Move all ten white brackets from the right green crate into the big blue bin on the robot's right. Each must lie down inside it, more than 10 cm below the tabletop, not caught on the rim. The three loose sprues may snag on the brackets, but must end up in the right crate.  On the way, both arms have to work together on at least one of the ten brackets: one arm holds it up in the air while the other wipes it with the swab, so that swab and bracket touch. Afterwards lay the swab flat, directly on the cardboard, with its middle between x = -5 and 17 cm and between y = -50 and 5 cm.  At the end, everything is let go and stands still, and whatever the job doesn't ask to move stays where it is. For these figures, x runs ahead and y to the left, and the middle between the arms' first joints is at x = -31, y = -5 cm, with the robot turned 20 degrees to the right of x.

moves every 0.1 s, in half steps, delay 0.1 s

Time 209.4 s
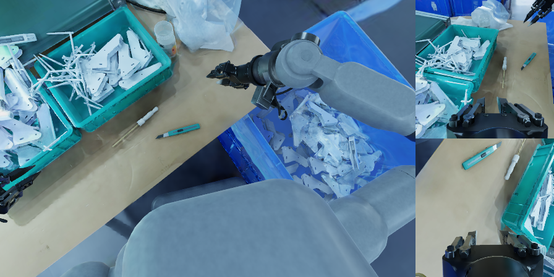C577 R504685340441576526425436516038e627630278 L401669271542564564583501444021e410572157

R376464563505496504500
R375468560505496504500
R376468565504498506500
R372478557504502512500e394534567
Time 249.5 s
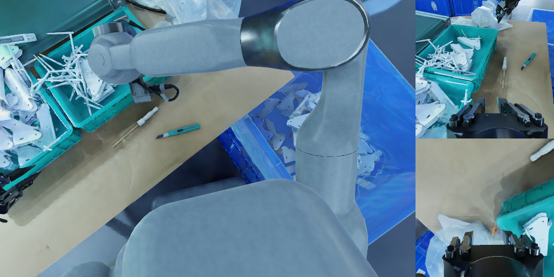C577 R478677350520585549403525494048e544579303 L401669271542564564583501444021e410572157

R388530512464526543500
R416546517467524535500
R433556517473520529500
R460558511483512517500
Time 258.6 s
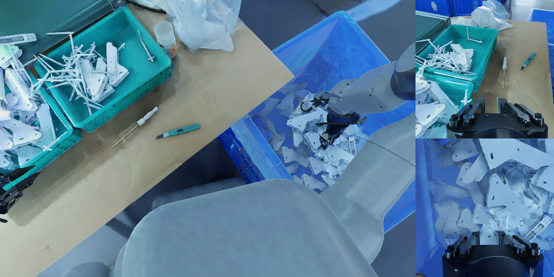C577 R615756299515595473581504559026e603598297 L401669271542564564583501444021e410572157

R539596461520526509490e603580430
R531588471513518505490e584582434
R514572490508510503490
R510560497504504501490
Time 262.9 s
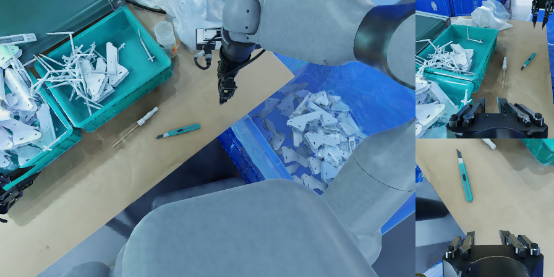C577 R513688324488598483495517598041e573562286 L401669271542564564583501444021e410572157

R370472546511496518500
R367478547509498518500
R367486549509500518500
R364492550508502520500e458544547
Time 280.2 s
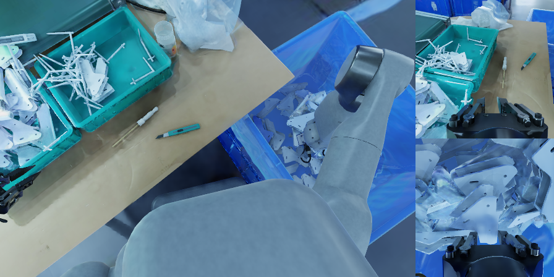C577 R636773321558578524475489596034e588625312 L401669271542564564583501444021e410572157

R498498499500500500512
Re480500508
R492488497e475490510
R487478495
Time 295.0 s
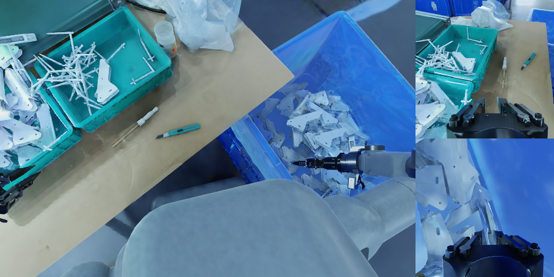C577 R594786292430571510429430492019e633645266 L401669271542564564583501444021e410572157

R476382515500500483500
R440368538506500502500
R415370551509502516500
R415378551511500518500
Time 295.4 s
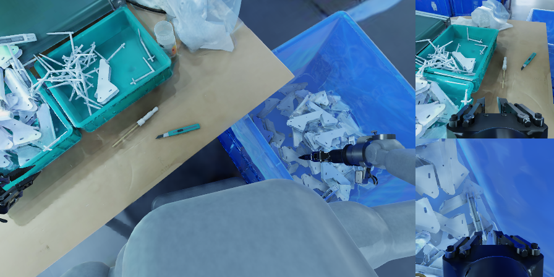C577 R595766294442581510419442494019e640624249 L401669271542564564583501444021e410572157

R422378549509500516500e501456460
R422376549509500516500e499458468
R422380543507500515500
R422384543508500513500
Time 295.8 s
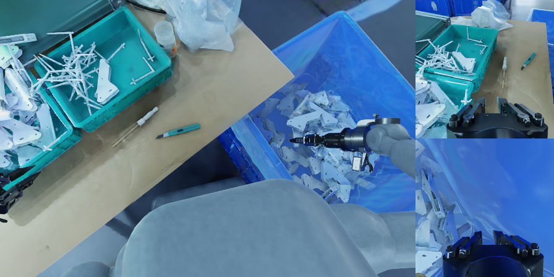C577 R577738306432571516427432491019e641615239 L401669271542564564583501444021e410572157

R416382547510498514500
R409388549509498511500
R404396549508496507500e497490508
R394402548507494505500e499500527
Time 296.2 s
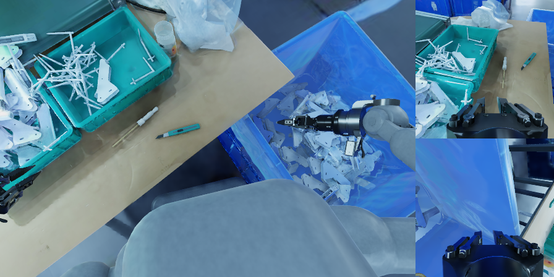C577 R560715317426564520433427487019e641614234 L401669271542564564583501444021e410572157

R389414544506492502500
R382422546506490500500
R379426549507490498500
R374434547506490494500
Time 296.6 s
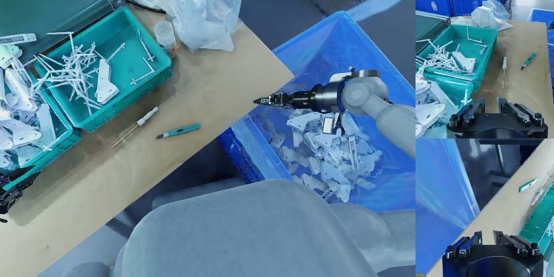C577 R538699327425564519434427483019e640620244 L401669271542564564583501444021e410572157

R371442548505490491500
R367450547506488489500
R370458552505488487500
R367462553505488487500e394592652
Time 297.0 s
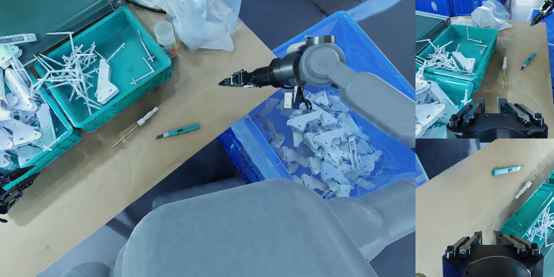C577 R511689337430569516429433476019e632637269 L401669271542564564583501444021e410572157

R368466556505488485500e373572646
R368470551501490485500
R368470556501490485500
R368476556500492487500
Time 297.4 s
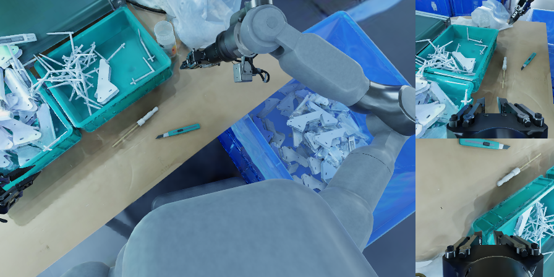C577 R482683347437577511424442469019e606648298 L401669271542564564583501444021e410572157

R369480554498494487500
R369488548493496491500
R367494543488498498500
R404524515473512516500
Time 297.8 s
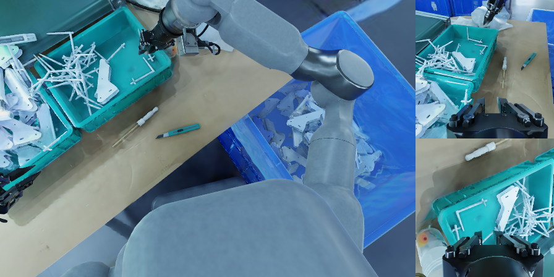C577 R456680355442581505423447466019e577645314 L401669271542564564583501444021e410572157

R434542488462522531500
R463568479464522530500
R462566468471518530500
R464556475483512517500
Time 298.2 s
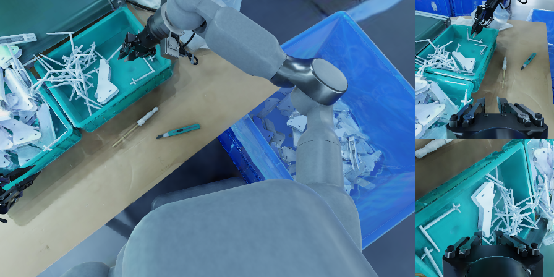C577 R438689353426567495433426492019e568655313 L401669271542564564583501444021e410572157

R465546484493506508500e488524492
R467520491e485502501
R485522499
R493508502
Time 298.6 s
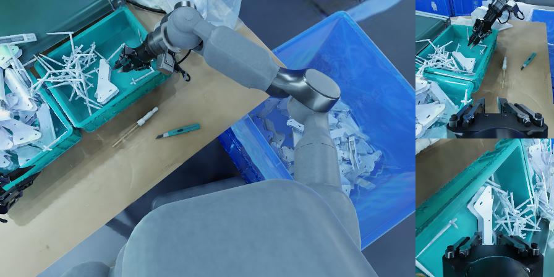C577 R432697350422562494438421499019e568662311 L401669271542564564583501444021e410572157

hold
hold
hold
R493508502
R485514501
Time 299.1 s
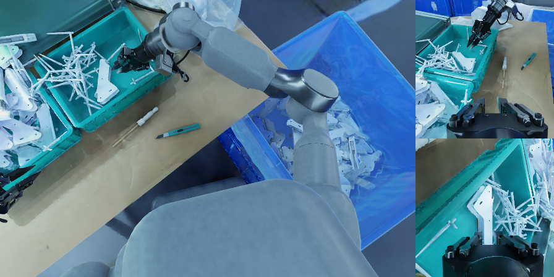C577 R431698350422562495438421499019e567662311 L401669271542564564583501444021e410572157

R473524497
R468528500
R469528498
R473524499
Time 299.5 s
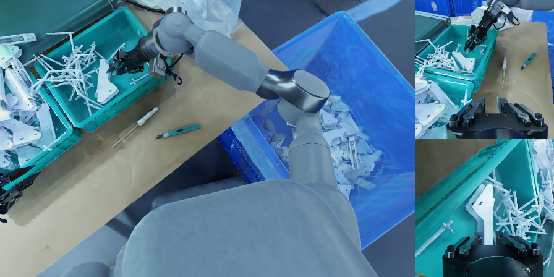C577 R426702350422562495438421498019e563664311 L401669271542564564583501444021e410572157

R480518502e487488506
R487514502e493484508
R496506505
hold
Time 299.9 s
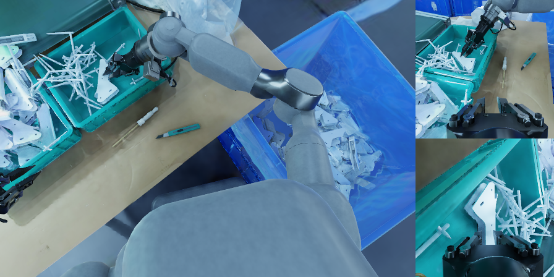C577 R422706350422562495438422499019e559663311 L401669271542564564583501444021e410572157

hold
hold
R500498500500500500481
R500498500500500500481
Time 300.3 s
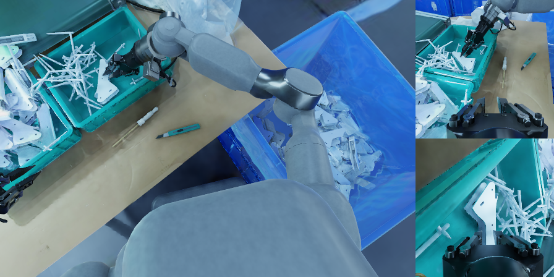C577 R422706350422562495438422499015e559662311 L401669271542564564583501444021e410572157

R500498500500500500490
R503504499501500498493
R508492496501500498494e510482508
R512480496499500497494e516476510
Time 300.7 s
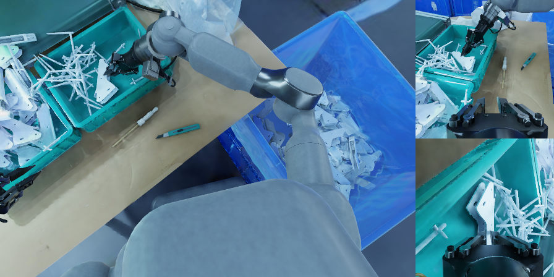C577 R421705350421562495438421499007e559662312 L401669271542564564583501444021e410572157

R517470495
R515462493499498502500
R515454493
R515450494497498501500
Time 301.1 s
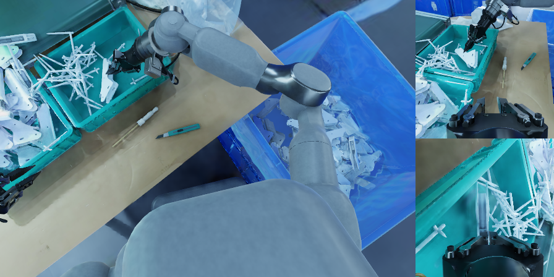C577 R425699349422562494438422500002e562658313 L401669271542564564583501444021e410572157

R513438494
R512430496
R509430499499498504499
R504434499
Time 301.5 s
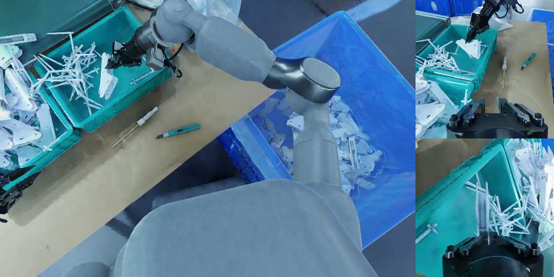C577 R428688348422562492438422501002e565654314 L401669271542564564583501444021e410572157

R504454501
R502466501
R503484499
R500490500
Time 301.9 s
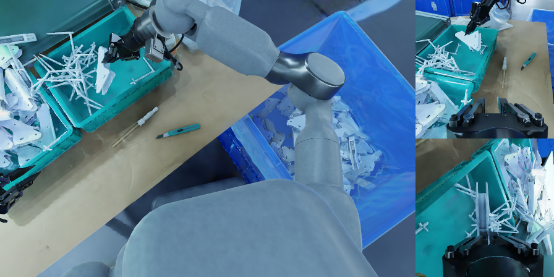C577 R428680348422561491438421501002e565650315 L401669271542564564583501444021e410572157

R500494500
R500494500
R500494500
R500494500
hold
